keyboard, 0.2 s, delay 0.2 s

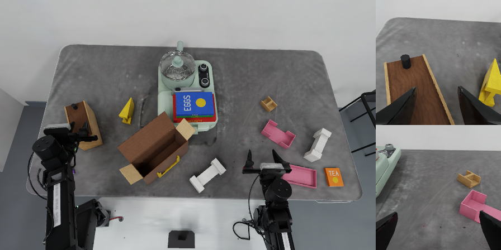R 314 814 233, 0 26 97, 100 -1 0, 86. L -366 762 317, -1 43 90, 100 -5 3, 42. Camera 941, 4 92 39, 100 -4 0

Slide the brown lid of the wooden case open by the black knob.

L> a23 f10 w24 k5 x1
